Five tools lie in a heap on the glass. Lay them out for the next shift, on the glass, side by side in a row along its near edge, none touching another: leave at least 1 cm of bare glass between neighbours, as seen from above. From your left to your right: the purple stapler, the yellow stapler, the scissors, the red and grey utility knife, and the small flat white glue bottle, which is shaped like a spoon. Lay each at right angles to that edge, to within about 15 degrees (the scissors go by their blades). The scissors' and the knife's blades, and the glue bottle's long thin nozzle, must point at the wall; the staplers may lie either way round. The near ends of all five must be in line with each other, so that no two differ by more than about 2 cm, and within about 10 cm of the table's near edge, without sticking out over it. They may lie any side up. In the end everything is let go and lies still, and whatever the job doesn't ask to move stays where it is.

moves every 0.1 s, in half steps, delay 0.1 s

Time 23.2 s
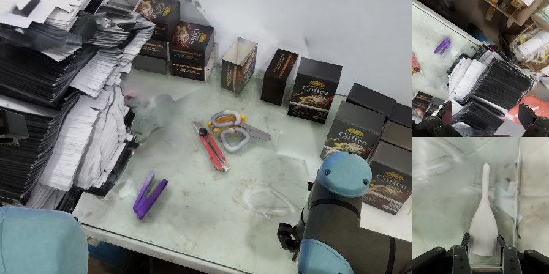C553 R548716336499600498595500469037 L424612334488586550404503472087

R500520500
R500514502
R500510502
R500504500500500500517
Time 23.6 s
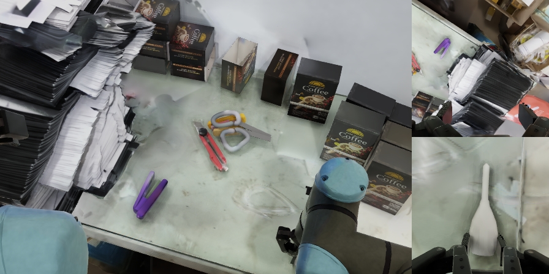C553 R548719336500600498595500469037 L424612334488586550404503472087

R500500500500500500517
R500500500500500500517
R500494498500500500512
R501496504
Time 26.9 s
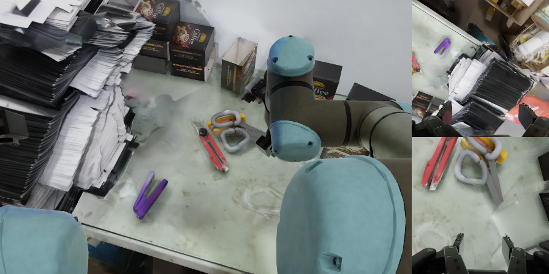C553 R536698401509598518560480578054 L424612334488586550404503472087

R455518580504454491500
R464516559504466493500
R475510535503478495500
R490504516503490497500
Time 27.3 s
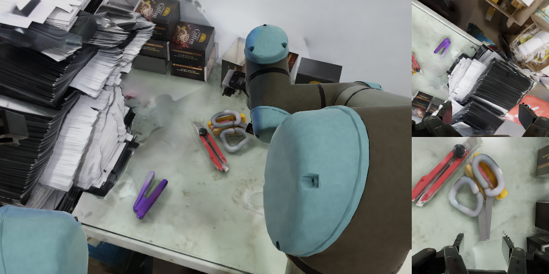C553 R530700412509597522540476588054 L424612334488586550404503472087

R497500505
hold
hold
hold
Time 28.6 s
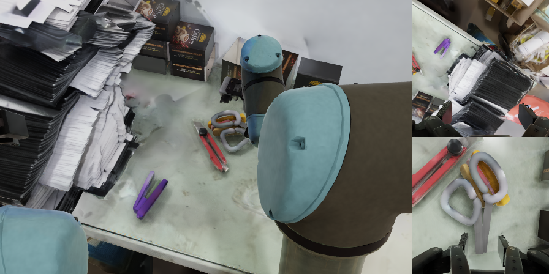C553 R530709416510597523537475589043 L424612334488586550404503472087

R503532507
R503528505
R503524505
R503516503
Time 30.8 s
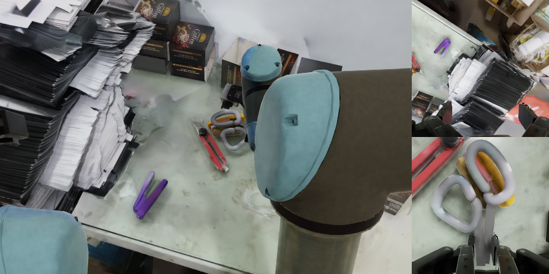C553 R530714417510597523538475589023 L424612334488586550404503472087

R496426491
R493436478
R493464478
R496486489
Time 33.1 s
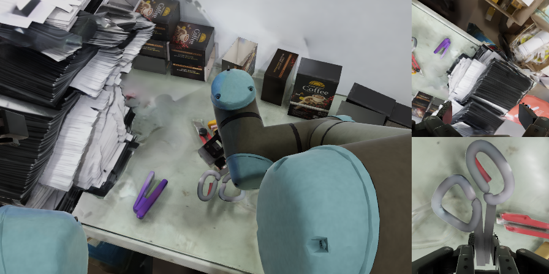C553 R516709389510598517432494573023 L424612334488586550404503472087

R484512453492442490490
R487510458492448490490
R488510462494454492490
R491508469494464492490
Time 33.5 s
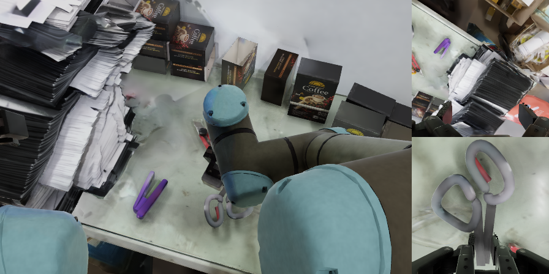C553 R514712381510598515410503544023 L424612334488586550404503472087

R493504478495472495490
R495502487497484497490
R499500494500492500490
hold
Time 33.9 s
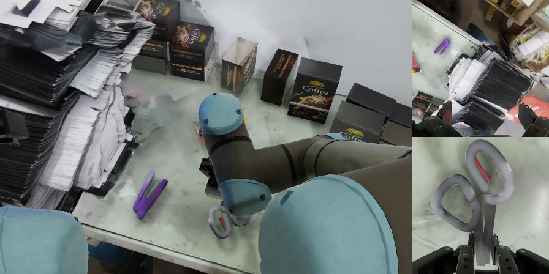C553 R512713377511598514405506529023 L424612334488586550404503472087

hold
hold
hold
R502510500
R502522500
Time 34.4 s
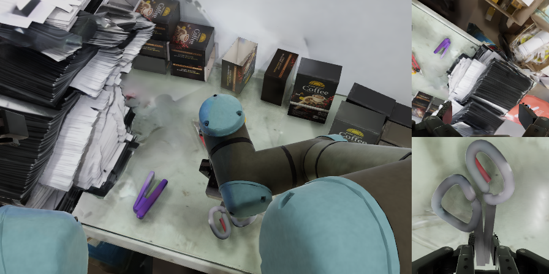C553 R512713377511598515404506529023 L424612334488586550404503472087

R500526500
R500522500
R500516500
R500514500
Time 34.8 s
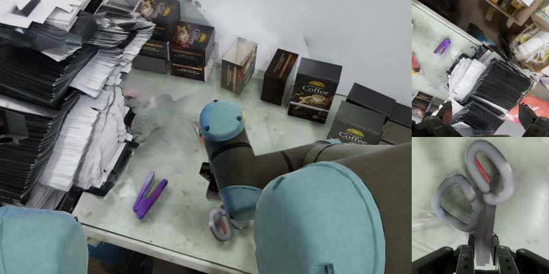C553 R512716377511598515404506529023 L424612334488586550404503472087

R500508500498500500517
R500504500498500500517
R500500500500500500517
R500500500500500500511
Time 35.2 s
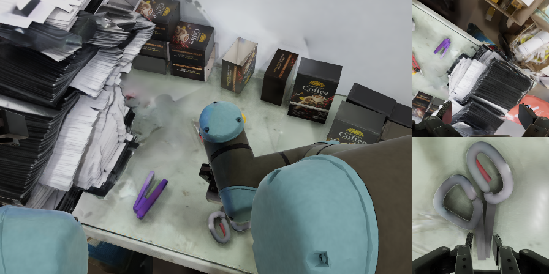C553 R512717377511598514404506529034 L424612334488586550404503472087

hold
hold
hold
hold
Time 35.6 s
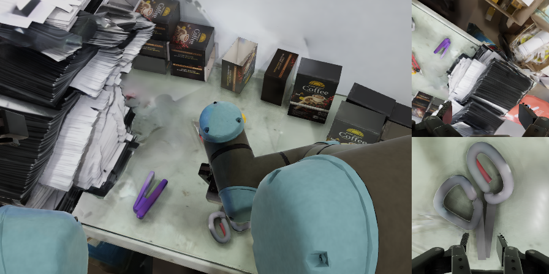C553 R512717377511598514404506529040 L424612334488586550404503472087

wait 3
R497470495
R494440490
R494404519502500500525
R498394551500500500525
R503386575500500500525
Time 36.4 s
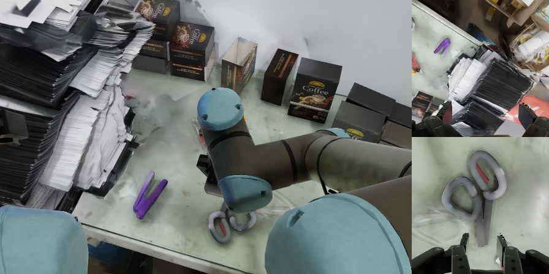C553 R512703380511598515404506529051 L424612334488586550404503472087

R504388573500500500513
R502388570
R502388572
R502428546
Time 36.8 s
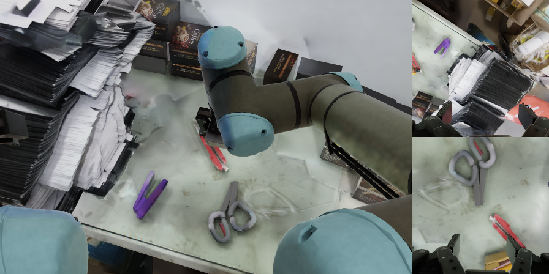C553 R512683394511598515404506529065 L424612334488586550404503472087

R502468519
R501502496
R500502498
hold
R500506500500498500500
R495516505500488502500
R487530511497474503500
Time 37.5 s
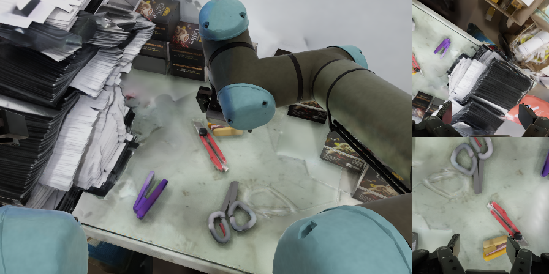C553 R512680396510598515404506528065 L424612334488586550404503472087

R481546518497462503500
R477556521499452504500
R475564521501446506500
R475566519501444506500
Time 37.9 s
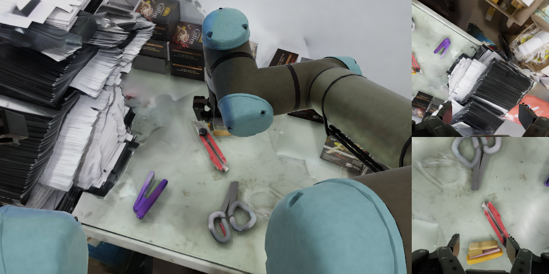C553 R508689400503599516400503499065 L424612334488586550404503472087

R475564519501444504500
R478558515503448503500
R481550512503454503500
R486540507503464503500
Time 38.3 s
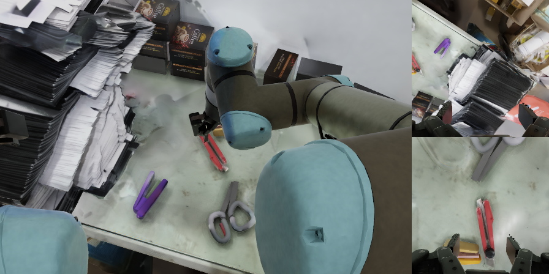C553 R504698403495598517405501470065 L424612334488586550404503472087

R490526506503476503500
R496512501501490502500
hold
hold
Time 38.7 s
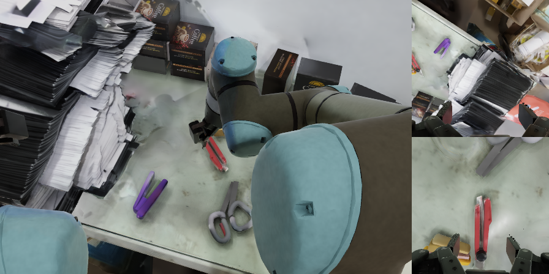C553 R503702404491598518410500457065 L424612334488586550404503472087

hold
hold
R500512502500500500485
R499524504500500500485
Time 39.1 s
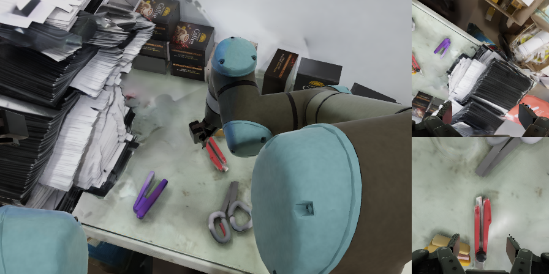C553 R503703404491598518410500457065 L424612334488586550404503472087

R497534505500500500486
R497522503
R497522503
R497524503
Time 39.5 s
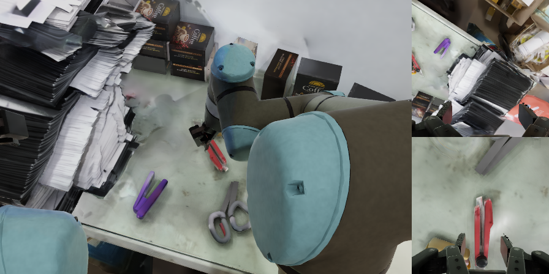C553 R502707405491598518410500457050 L424612334488586550404503472087

R497534505
R497524503
R497524503
R495526503
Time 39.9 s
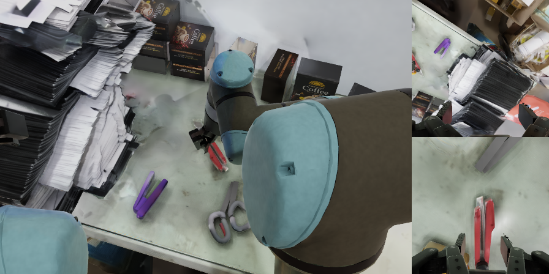C553 R502711406491598518410500457050 L424612334488586550404503472087

R495534505
R498522501
R498518501
R498514501
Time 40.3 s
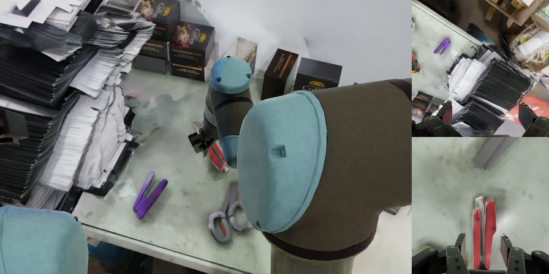C553 R502716406491598518410500457050 L424612334488586550404503472087

R497516503
R498510501
R498506501
R500504502
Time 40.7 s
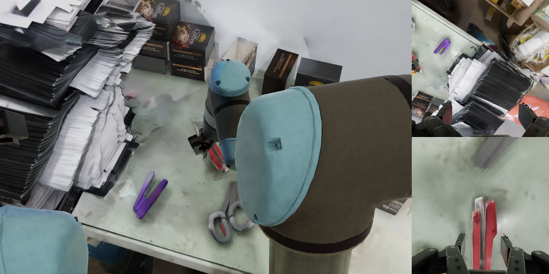C553 R501718407491598518410500457050 L424612334488586550404503472087

R500504500500500500460
R500502500500500500460
R500500500500500500460
R500500500500500500465
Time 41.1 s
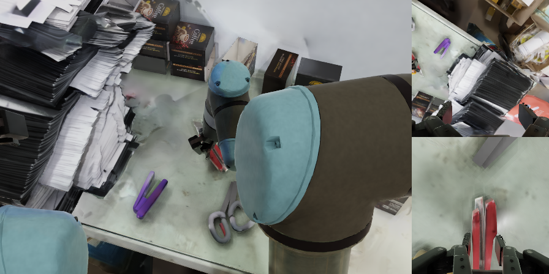C553 R501719407491598518410500457034 L424612334488586550404503472087

R500500500500500498468
R500500500500500498468
R500500500500500500468
hold
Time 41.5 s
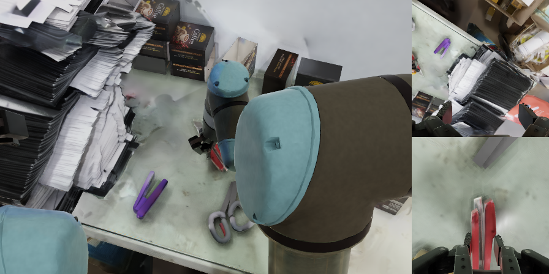C553 R501719407492598518410500457032 L424612334488586550404503472087

hold
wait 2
R498490500
R498480500
R500450500
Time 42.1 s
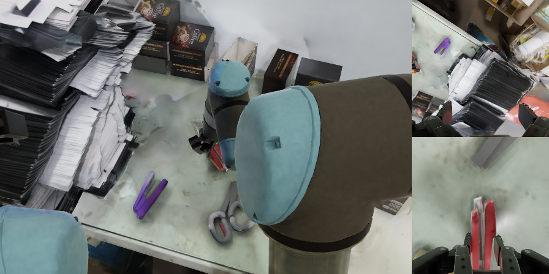C553 R501718406491598518410500457032 L424612334488586550404503472087

R500426502
R506420491
R513432480
R512462482
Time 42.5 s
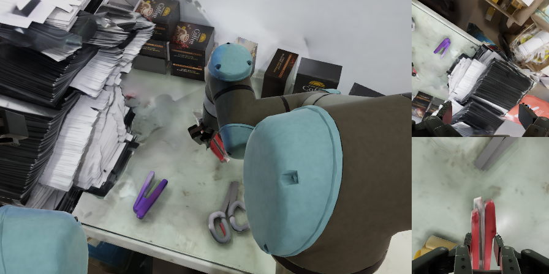C553 R502705405491598518410500457032 L424612334488586550404503472087

R506482493
hold
hold
R511498490500506500490
R537498463500518500490
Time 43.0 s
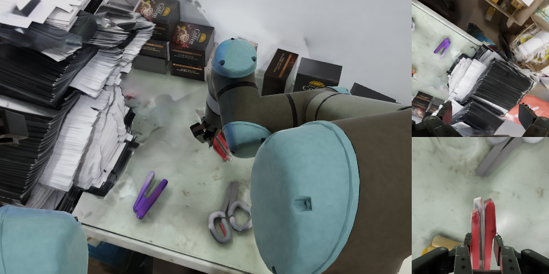C553 R503703404491598518410500457032 L424612334488586550404503472087

R571498424502538500490
R598502385503554503490
R610510355503566503490
R609522339505570505490
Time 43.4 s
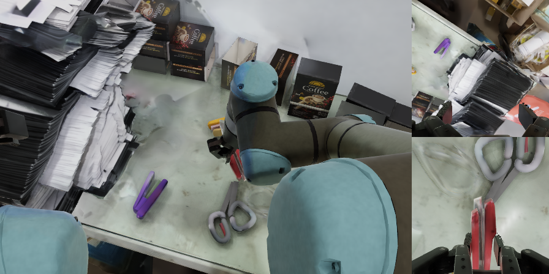C553 R516704389495598520402499481032 L424612334488586550404503472087

R598532336505570503490
R580538348505564503490
R558536376503552503490
R535526422503534503490
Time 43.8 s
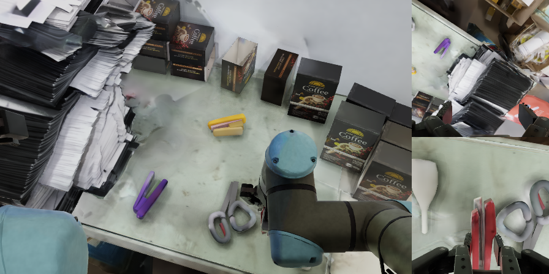C553 R533710360502597523403497522032 L424612334488586550404503472087

R514512466504516501490
R504502493
hold
hold
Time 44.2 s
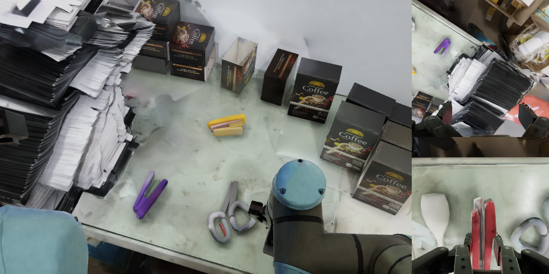C553 R536712353504597524406496533032 L424612334488586550404503472087

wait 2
R500510500
R500520502502498500490
R500524502
R500518500
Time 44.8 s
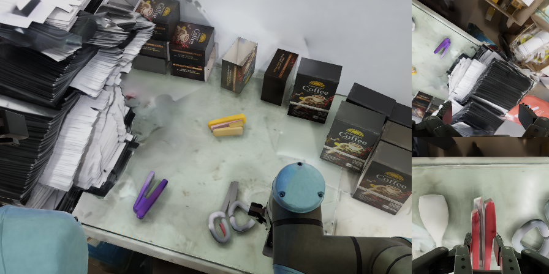C553 R536714353504597525405496532032 L424612334488586550404503472087

R500512500
R500510500
R500506502500500500517
R500504500500500500517
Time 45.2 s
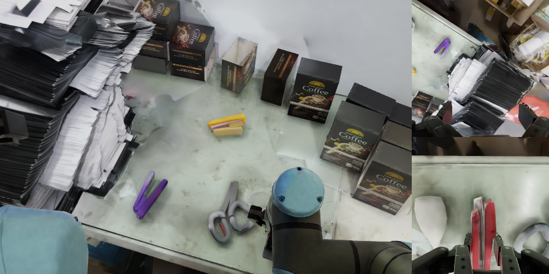C553 R536717353504597525405496532032 L424612334488586550404503472087

R500500500500500500517
R500500500500500500512
hold
hold
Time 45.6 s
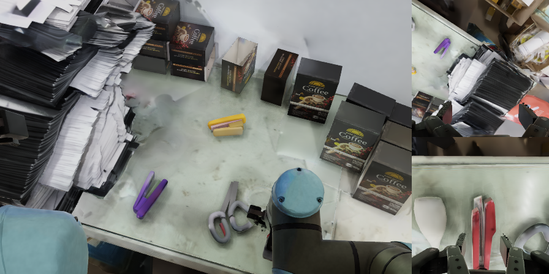C553 R536717353504597525405496532049 L424612334488586550404503472087

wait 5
R497470493
R497440485
R494424501500500500516
R492436519500500500516
R493466521500500500516
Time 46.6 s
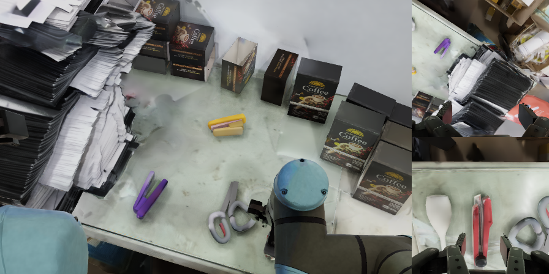C553 R535707352504597525405496532055 L424612334488586550404503472087

R496486507
hold
hold
R499498504498502500500
R497492520498508501500
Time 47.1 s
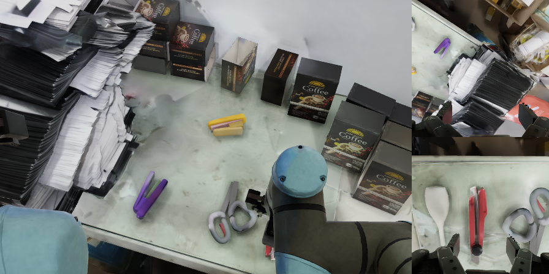C553 R534704354504597525405496532065 L424612334488586550404503472087

R494482544493516504500
R489474567490524508500
R484468587486530509500
R478466604486538509500
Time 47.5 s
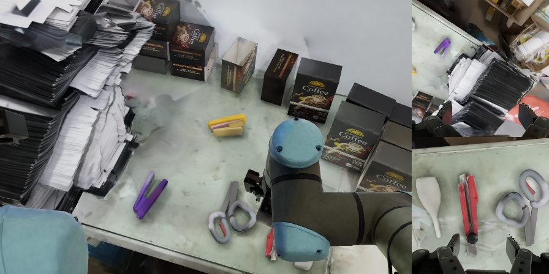C553 R533700365503598519411494545065 L424612334488586550404503472087

R474468619482544508500
R470472629480548508500
R467480634478550505500
R463488635479552503500
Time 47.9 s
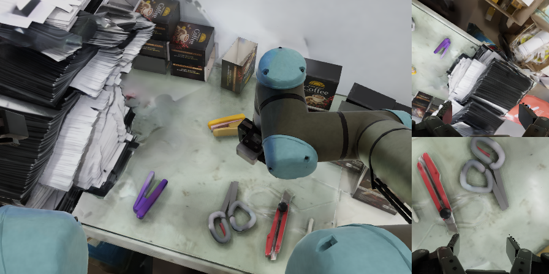C553 R528695385503600508425497566065 L424612334488586550404503472087

R459498634479552501500
R458508628478552499500
R456516617478550497500
R458524603479548495500
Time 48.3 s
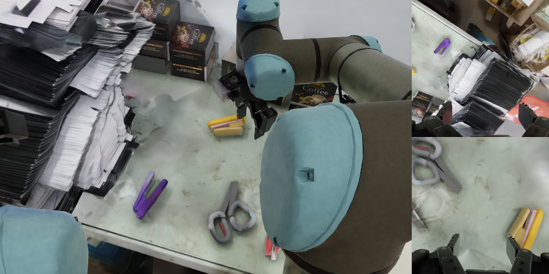C553 R521695409503600494450507587065 L424612334488586550404503472087

R459528589483542494500
R464528574485538492500
R468526558487530493500
R476522542489524495500
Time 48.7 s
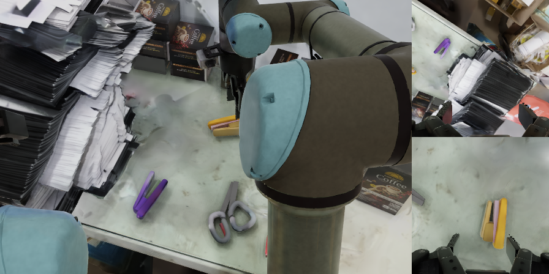C553 R514699425504598482475518595065 L424612334488586550404503472087

R484516525495514497500
R494508509498506500500
hold
hold
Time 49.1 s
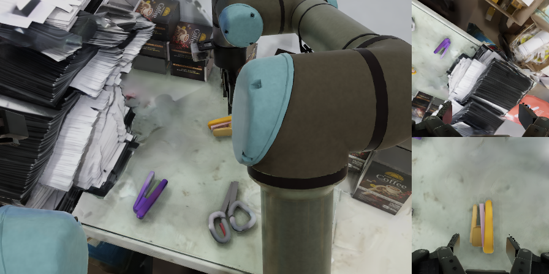C553 R512702429504598479484522596065 L424612334488586550404503472087

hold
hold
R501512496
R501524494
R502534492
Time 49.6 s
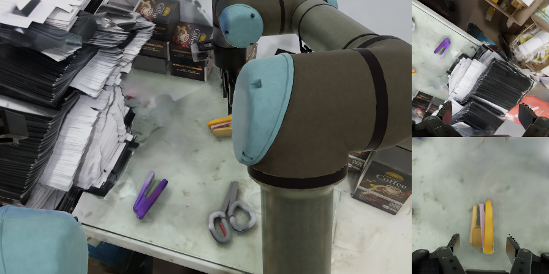C553 R512703429504598479484522596065 L424612334488586550404503472087

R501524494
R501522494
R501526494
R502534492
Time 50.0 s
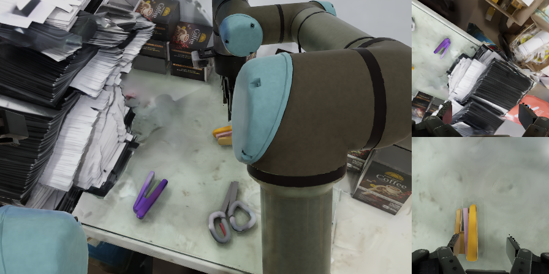C553 R512707428503598479484522596065 L424612334488586550404503472087

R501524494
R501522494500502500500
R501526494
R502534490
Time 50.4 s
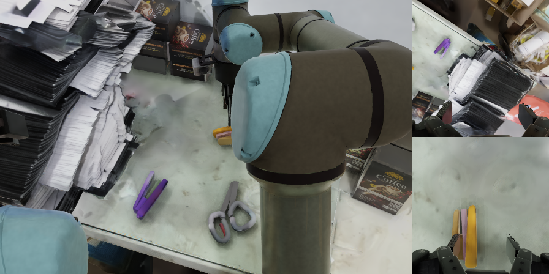C553 R512712427503598479484522596065 L424612334488586550404503472087

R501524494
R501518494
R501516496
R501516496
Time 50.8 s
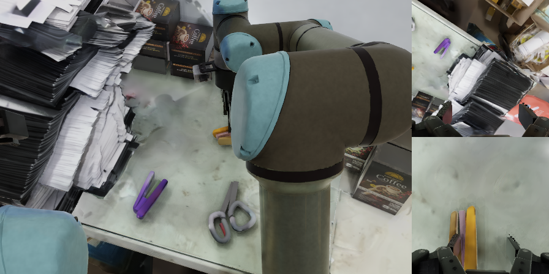C553 R512716426503598479484522596065 L424612334488586550404503472087

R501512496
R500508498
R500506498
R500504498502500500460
